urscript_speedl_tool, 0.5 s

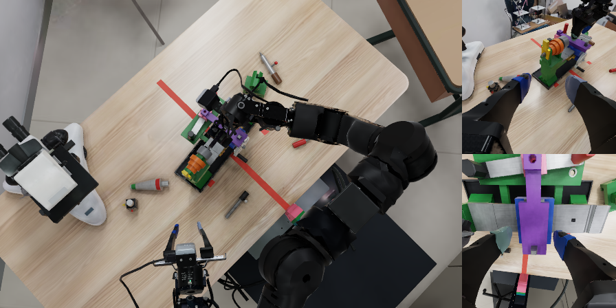R -9 1255 370, -13 99 9, 61 1 79, 54. L -102 1183 107, -8 26 96, 100 0 9, 44. Camera 1402, 0 97 23, 100 0 0

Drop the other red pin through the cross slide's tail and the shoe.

speedl(in_tool([-0.088, 0.032, -0.064, -0.01, -0.11, -0.39]), a=5) # right
rq_move(127) # right
speedl(in_tool([0.000, 0.000, 0.000, 0.00, 0.00, 0.00]), a=5) # left
rq_move(143) # left
